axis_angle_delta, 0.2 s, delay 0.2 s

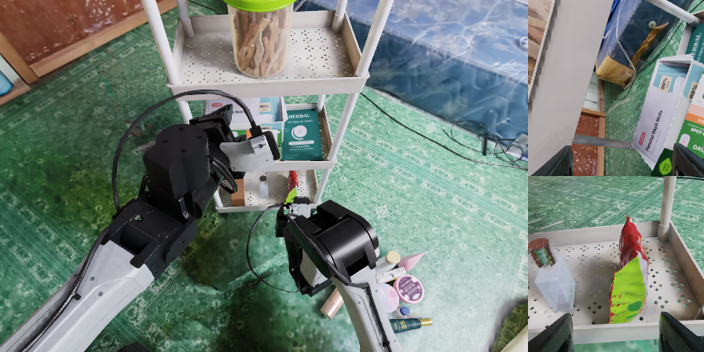R 414 -71 142, 95 6 -31, 4 -100 -8, 55. L 391 61 525, 94 -27 -21, -29 -34 -89, 62. Camera 54 -1 900, 52 1 -85, 2 -100 -1

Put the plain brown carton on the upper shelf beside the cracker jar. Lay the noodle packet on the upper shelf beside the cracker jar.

right position: 0.1 -1.3 -1.1; rotation: 0.49 0.86 0.09 1.4; gripper: 5.5
left position: -0.6 0.3 -7.6; rotation: -0.76 0.36 0.54 13.8; gripper: 6.3
